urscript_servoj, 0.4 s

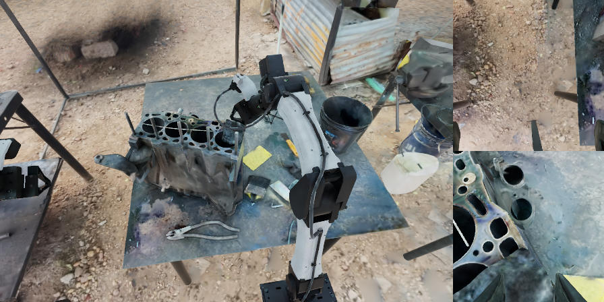R joints 4 111 124 -66 -27 -25, 468 -200 295, 50 49 -71, 64 -77 -8, 36. L joints 13 76 99 -83 7 11, 275 353 309, 50 -1 -87, 0 -100 1, 98. Camera -90 -86 799, 63 -9 -77, -14 -99 0
servoj([0.0722, 1.9386, 2.1695, -1.1541, -0.4726, -0.4290]) # right
rq_move(162) # right
servoj([0.2231, 1.3276, 1.7208, -1.4546, 0.1203, 0.1978]) # left
rq_move(0) # left

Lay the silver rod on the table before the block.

servoj([0.2185, 2.1456, 2.3361, -1.0393, -0.8023, -0.6732]) # right
rq_move(202) # right
